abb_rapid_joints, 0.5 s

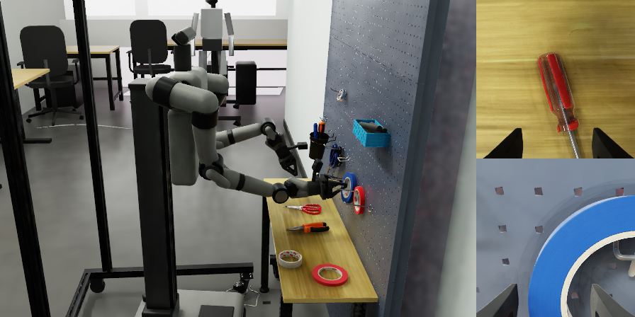R joints 14 -16 -10 -74 -21 -27 4, 616 8 194, 98 17 13, 17 -99 0, 42. L joints 22 19 16 -131 14 76 -5, 450 308 117, 51 4 -86, 8 -100 0, 39. Torso joints 640. Base. Camera 360 -1696 907, -7 94 -34, 100 8 0
T_ROB_R: MoveAbsJ [13.7,-15.6,-10.5,-74.0,-21.3,-27.4,3.6], vmax, fine, tool0;
T_ROB_R: g_MoveTo 41.6;
T_ROB_L: MoveAbsJ [22.0,19.3,15.6,-130.6,14.1,75.7,-5.2], vmax, fine, tool0;
T_ROB_L: g_MoveTo 39.3;
Set_torso [640.0];
Set_base [0.0,0.0,0.0];

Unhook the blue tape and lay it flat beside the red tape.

T_ROB_R: MoveAbsJ [14.0,-17.2,-8.8,-73.8,-22.8,-28.1,1.7], vmax, fine, tool0;
T_ROB_R: g_MoveTo 0.0;
T_ROB_L: g_MoveTo 39.5;
Set_base [0.0,0.1,0.0];
